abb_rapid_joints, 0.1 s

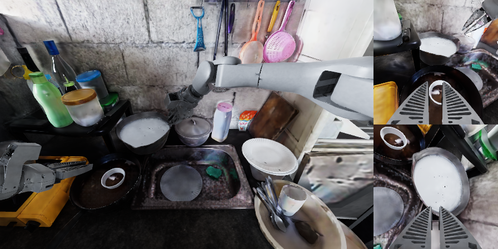R joints 41 -28 -96 -87 22 -25 42, 661 104 209, 36 48 -80, 79 29 53, 17. L joints 101 42 -57 -129 -46 46 -40, 418 400 177, 72 -38 -59, -42 -91 7, 31. Base. Camera 50 26 625, 81 -1 -58, -1 -100 0
T_ROB_R: MoveAbsJ [40.7,-27.6,-95.7,-86.6,21.6,-25.1,42.1], vmax, fine, tool0;
T_ROB_R: g_MoveTo 16.7;
T_ROB_L: MoveAbsJ [101.5,42.3,-57.2,-128.8,-46.2,45.8,-39.8], vmax, fine, tool0;
T_ROB_L: g_MoveTo 30.5;
Set_base [0.0,0.0,0.0];

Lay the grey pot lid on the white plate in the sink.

T_ROB_R: MoveAbsJ [35.8,-33.5,-90.5,-93.8,27.2,-34.0,34.7], vmax, fine, tool0;
T_ROB_R: g_MoveTo 17.6;
T_ROB_L: g_MoveTo 33.8;
